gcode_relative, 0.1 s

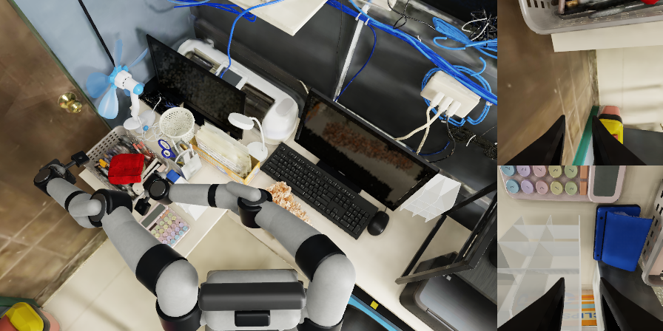R 376 285 148, 14 -10 -99, 63 77 1, 31. L 413 640 178, 21 18 -96, -71 -65 -28, 24. Camera -28 -6 1270, 41 1 -91, -1 -100 -2

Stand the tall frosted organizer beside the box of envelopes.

T1 G91 G1 X-2.1 Y0.5 Z13.6 A0.0 B0.0 C0.0 S32.3
T2 G91 G1 X0.0 Y0.0 Z0.0 A0.0 B0.0 C0.0 S24.5
